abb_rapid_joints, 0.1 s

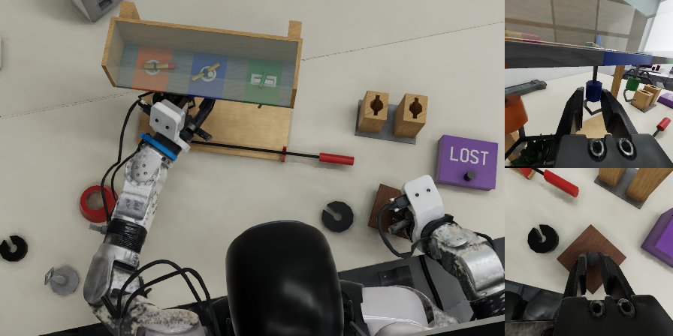R joints 33 -56 -32 -42 66 52 5, 170 -235 38, 55 19 -81, 29 -96 -3, 16. L joints -42 38 -29 16 -48 -11 -19, 397 49 153, 72 -69 11, -69 -72 2, 20. Camera -5 42 1085, 27 -4 -96, -16 -99 0
T_ROB_R: MoveAbsJ [33.0,-56.4,-31.5,-41.6,65.7,52.4,5.0], vmax, fine, tool0;
T_ROB_R: g_MoveTo 16.0;
T_ROB_L: MoveAbsJ [-41.7,37.5,-29.4,15.7,-48.2,-10.8,-19.2], vmax, fine, tool0;
T_ROB_L: g_MoveTo 19.9;

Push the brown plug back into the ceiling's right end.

T_ROB_R: MoveAbsJ [34.6,-58.9,-42.1,-43.9,76.0,58.3,3.1], vmax, fine, tool0;
T_ROB_R: g_MoveTo 0.0;
T_ROB_L: MoveAbsJ [-41.4,37.7,-29.9,15.6,-47.5,-10.9,-19.2], vmax, fine, tool0;
T_ROB_L: g_MoveTo 34.2;
